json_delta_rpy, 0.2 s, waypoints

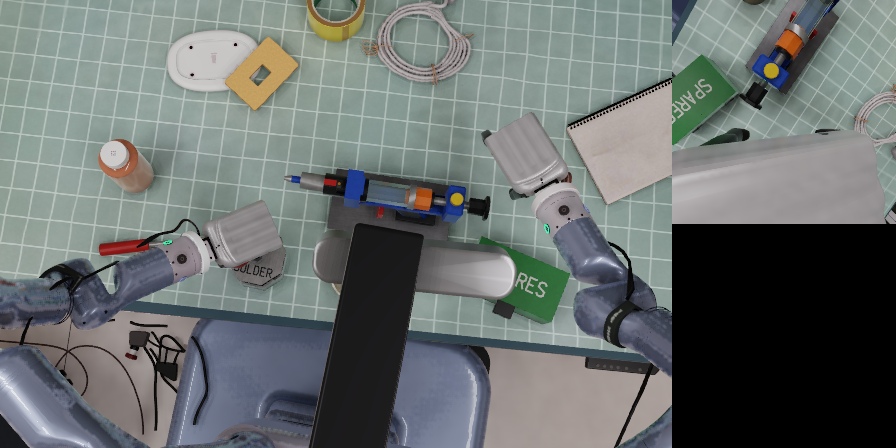R 473 -194 201, 3 20 -98, 82 55 14, 70, tips -14 49 150, -28 132 147, -27 76 81, -46 82 80, -64 89 75. L 313 156 91, -21 -15 -97, 57 -82 0, 17, tips 12 76 140, 28 110 138, 26 80 79, 43 82 74, 61 89 69. Camera 141 7 1386, 18 2 -98, 13 -99 0

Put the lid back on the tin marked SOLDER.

{"right": {"position": {"x": 0.1, "y": -0.2, "z": 0.2}, "rotation": {"roll": 0.1, "pitch": 0.3, "yaw": 0.1}, "grip": 0.66, "thumb": {"thumb_x": 0.0, "thumb_y": -1.0, "thumb_z": 0.1}, "index": {"index_x": 0.1, "index_y": 0.9, "index_z": 0.1}}, "left": {"position": {"x": -1.7, "y": 0.2, "z": -12.8}, "rotation": {"roll": 0.1, "pitch": 0.1, "yaw": 0.0}, "grip": 0.00, "index": {"index_x": 0.0, "index_y": -0.4, "index_z": -0.2}}}
